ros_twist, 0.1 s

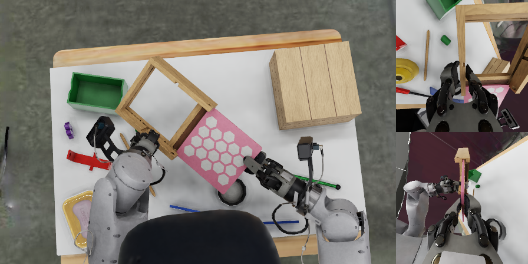R 313 -131 182, 63 78 -4, 36 -34 -87, 5. L 388 88 144, 52 -16 -84, 61 -61 50, 13. Camera 186 -9 1345, 17 -1 -99, -8 -100 0

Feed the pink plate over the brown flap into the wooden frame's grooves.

right_twist: {linear: {x: 0.014, y: 0.012, z: -0.005}, angular: {x: 0.00, y: 0.00, z: 0.00}}
right_gripper: {position: 0.000}
left_twist: {linear: {x: 0.000, y: 0.000, z: 0.000}, angular: {x: 0.00, y: 0.00, z: 0.00}}
left_gripper: {position: 0.000}
